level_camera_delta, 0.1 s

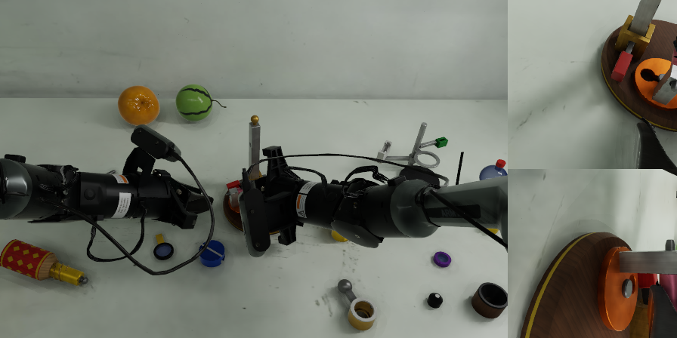R -1 477 475, -60 48 64, -18 -86 47, 10. L -78 472 450, 67 55 50, 66 -15 -73, 24. Camera 527, 1 67 74, 100 -1 0

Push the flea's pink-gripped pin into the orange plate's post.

R501500501500500500512 L500500500500500500501
